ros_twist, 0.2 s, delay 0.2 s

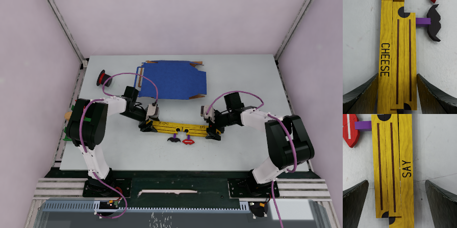R 268 -134 28, 9 75 -66, 99 -12 -1, 82. L 293 107 26, -11 -84 -53, -99 13 0, 54. Camera -163 11 941, 49 3 -87, 0 -100 -3

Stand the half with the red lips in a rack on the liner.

right_twist: {linear: {x: 0.003, y: -0.001, z: -0.001}, angular: {x: 0.00, y: 0.00, z: 0.00}}
right_gripper: {position: 0.083}
left_twist: {linear: {x: 0.000, y: 0.000, z: 0.000}, angular: {x: 0.00, y: 0.00, z: 0.00}}
left_gripper: {position: 0.014}
